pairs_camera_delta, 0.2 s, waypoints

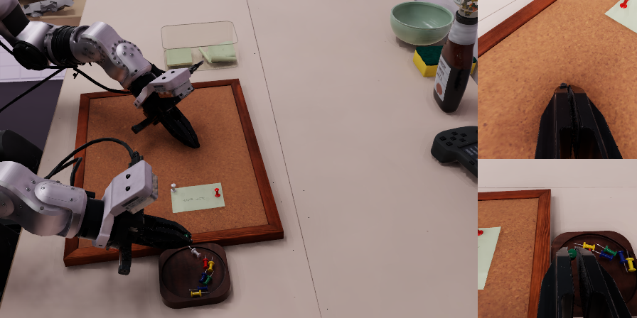R -72 101 713, 89 24 38, 14 66 -74, 6. L -76 -28 910, 65 76 1, -61 53 -59, 0. Camera 592, -1 -76 -65

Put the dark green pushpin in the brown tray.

R: position x=+2 y=+13 z=-13 rotation rx=-0.3 ry=+2.5 rz=-0.5 grip=-6 | L: position x=-4 y=+4 z=+6 rotation rx=+0.9 ry=-1.0 rz=+1.2
